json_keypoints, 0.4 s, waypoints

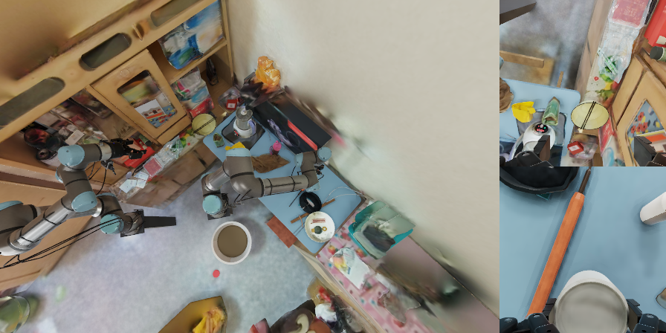R 139 -991 140, 2 -3 -100, 50 87 -2, 73. L 336 -24 499, 38 -39 -84, 71 70 0, 87. Camera -124 -517 1425, 26 -5 -96, -19 -98 0
{"right": {"points": [136.5, -987.2, 259.9, 115.6, -1031.1, 140.8, 162.0, -950.8, 139.2]}, "left": {"points": [290.1, 22.7, 600.1, 373.6, 14.0, 499.0, 297.5, -61.3, 499.3]}}

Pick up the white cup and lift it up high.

{"right": {"points": [202.5, -843.9, 343.6, 190.6, -869.7, 224.2, 216.7, -824.6, 223.2]}, "left": {"points": [290.2, 22.7, 599.9, 373.9, 14.2, 498.8, 297.4, -61.4, 499.2]}}
